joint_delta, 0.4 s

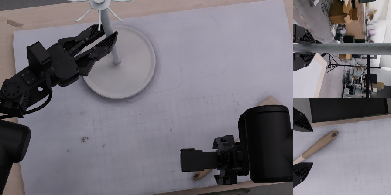R joints -51 -45 89 -128 -50 80 -2, 237 -133 76, 0 7 -100, 99 -10 0, 65. L joints -17 36 -30 -86 30 1 -37, 536 91 255, 52 -83 -20, -85 -53 -1, 19. Camera 215 52 1092, 20 -3 -98, -13 -99 0

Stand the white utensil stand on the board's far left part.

R194566912458796308757506 L506523533533522462467481
